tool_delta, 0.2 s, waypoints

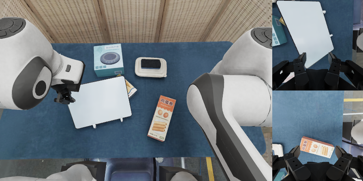R 241 532 172, 3 100 -3, -5 -3 -100, 85. L -239 542 218, 0 100 0, -10 0 -100, 54. Camera 826, 0 92 38, 100 0 0

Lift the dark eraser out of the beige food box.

L524467524497501499498
